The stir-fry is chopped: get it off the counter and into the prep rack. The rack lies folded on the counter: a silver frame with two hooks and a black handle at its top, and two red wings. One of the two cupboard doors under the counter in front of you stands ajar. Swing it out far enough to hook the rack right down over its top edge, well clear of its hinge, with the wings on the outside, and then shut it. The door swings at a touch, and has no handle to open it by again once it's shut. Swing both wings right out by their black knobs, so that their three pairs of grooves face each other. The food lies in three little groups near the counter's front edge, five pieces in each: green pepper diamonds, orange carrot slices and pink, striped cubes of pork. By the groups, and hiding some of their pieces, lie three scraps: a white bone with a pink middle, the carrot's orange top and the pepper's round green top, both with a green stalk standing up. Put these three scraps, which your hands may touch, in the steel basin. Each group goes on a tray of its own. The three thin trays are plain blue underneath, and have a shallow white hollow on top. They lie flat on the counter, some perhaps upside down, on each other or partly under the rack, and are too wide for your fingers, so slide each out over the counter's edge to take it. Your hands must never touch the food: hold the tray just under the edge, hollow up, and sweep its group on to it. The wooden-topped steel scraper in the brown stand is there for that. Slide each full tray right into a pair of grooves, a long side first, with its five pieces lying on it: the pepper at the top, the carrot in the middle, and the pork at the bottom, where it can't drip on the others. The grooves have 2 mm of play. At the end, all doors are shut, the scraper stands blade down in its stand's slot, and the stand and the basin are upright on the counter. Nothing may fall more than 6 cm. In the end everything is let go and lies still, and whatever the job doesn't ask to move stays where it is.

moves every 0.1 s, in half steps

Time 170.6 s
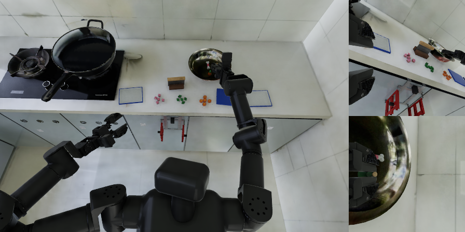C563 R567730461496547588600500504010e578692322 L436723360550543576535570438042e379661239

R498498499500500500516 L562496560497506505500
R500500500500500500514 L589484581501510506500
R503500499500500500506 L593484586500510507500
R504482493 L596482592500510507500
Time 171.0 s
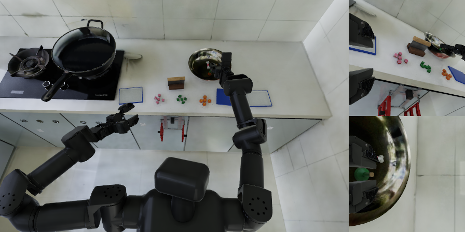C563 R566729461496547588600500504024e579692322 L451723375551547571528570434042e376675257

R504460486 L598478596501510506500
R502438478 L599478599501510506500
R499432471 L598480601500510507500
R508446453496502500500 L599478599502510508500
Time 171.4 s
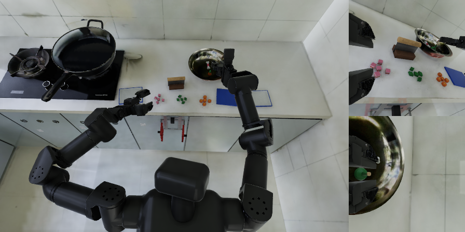C563 R567720457497547588600500504024e585692320 L468721392553551568520570432042e383692281

R518462436490504501500 L597482598500510507500e590556624
R535486409480506502500 L595486594500508507500e596538611
R547500390474510500500 L590486594500508504500
R555518393471510501500 L584488585499508506500
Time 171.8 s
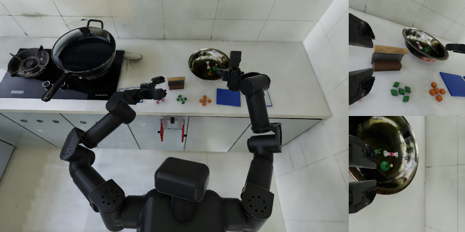C563 R574718436502561579600500497024e594695316 L489719413555554563511571430042e402700306

R552530401470510503500 L577490581500508507500
R548556433467512503505 L547492546501504506500
R535574466467512503505 L514496516
R520574491475510503505 L496500502
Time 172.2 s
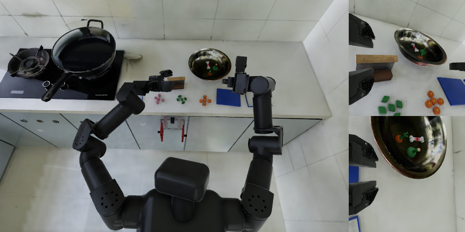C563 R582728425506576565600500490027e595696315 L497717421556555562507571430042e412698314

R511562505482506503500e486468515
R506534506490504501500e495474508
R509510501
R507500500
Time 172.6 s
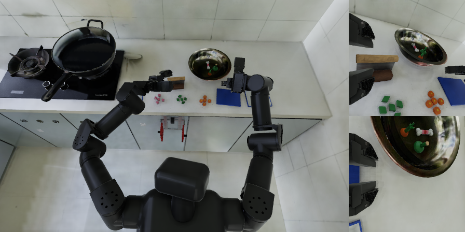C563 R583736425508581558599500488029e593692317 L497717421556555562507571430042e412698314

R504500500
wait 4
L509512512
L518522521
L521522515
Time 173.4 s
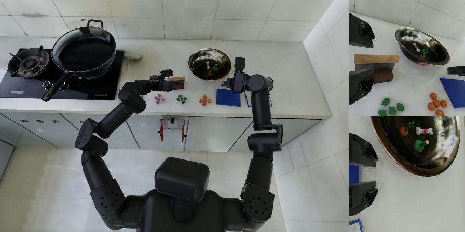C563 R583736425508581558599500487029e593692317 L498719423555556562507571430042e414698315

L518516513501500498496
L515514514
L517516511
L513512506
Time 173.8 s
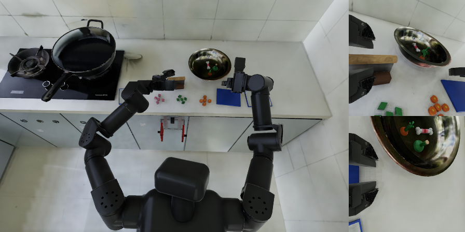C563 R583736425508581558599500487029e593692317 L501722426555555563508571430039e417699316

L510510506500502500495
L510510506500502500495
L512510507
L514506508
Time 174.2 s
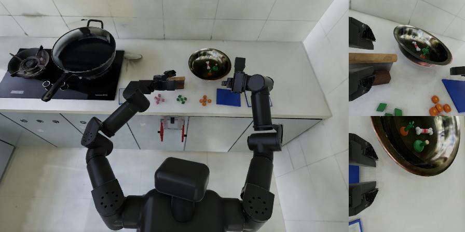C563 R583736425508581558599500487029e593692317 L502724427555555562507571430035e419700317

L514506508
L508502505500500500474
L506500501500500500474
L503498499500500500480
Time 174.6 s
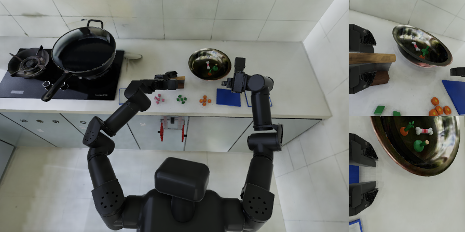C563 R583736425508581558599500487029e593692317 L503724428555555562507571430020e421699318

L503502499500500500489
L503502499500500500489
L503502499500500500489
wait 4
R500516500 L501478498
R503534499 L501454498
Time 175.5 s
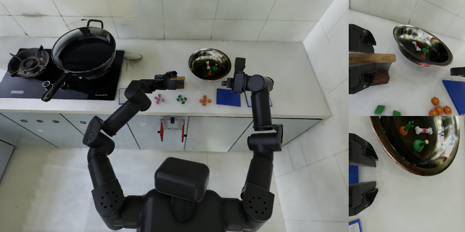C563 R583737426508581559599500487029e594693317 L503723428554556562507571430020e420699318

R501534491 L505440489501504498490
R498522485 L505438480504506498490
R492506471500494500500 L512468454506510499490
R491506457500490500500 L522492434508516498490
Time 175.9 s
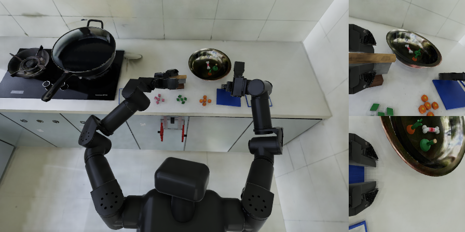C563 R583740423507581559599500488029e596697315 L505715424557555561504572431020e418696317

R490506447500488500500 L538512434506516499490
R487506445500486500500e547522466 L542518448504514498490
R489506446498486499500e548512464 L529508473503508499490
R497508448498488496500 L505504492
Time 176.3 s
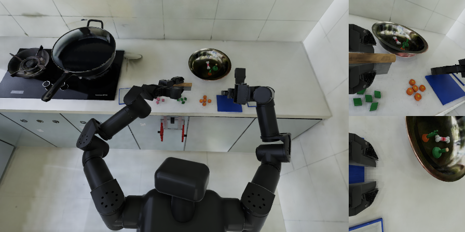C563 R581740411501581559600500497029e605702307 L512718413563553557498574433020e415700315

R488506450498486499500 L496496502
R490506451500486500500 L499496502
R492506453501488498500 L499496502
R491506454498488499500e540496466 L499494502
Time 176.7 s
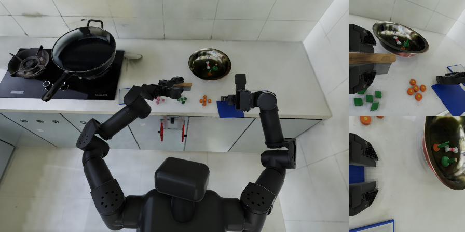C563 R580740404497580559600500505029e610705302 L512718413563553557498574433020e415700315

R492484474498492499500e530474486 L499494502
R500462496 L499496502
R493454496509492489500 L499494502
R494462487517486480500 L499494502
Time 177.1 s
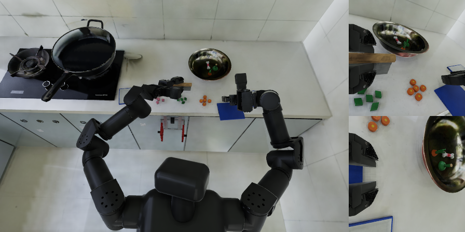C563 R579733400498579562599495511029e615700300 L512718413563553557498574433020e415700315

R485472467524476468500e538496462 L499494502
R481474455529470461500e549494448 L499494502
R477478446532464456500 L500494500
R471482444533462455500 L500496500
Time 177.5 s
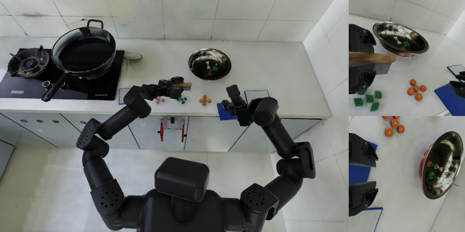C563 R578728393504563577590464525029e623699290 L512718413563553557498574433020e415700315

R471478440535464456500 L500496500
R470478439535464456500 L500496500
R470480439533464455500
R468486438531464453500
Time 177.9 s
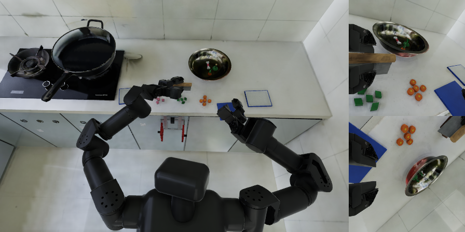C563 R575722384503543590569434529029e631697278 L512718413563553557498574433020e415700315

R467498432533468455500
R468512426533472455500
R471532430523480463500
R478542441517490473500
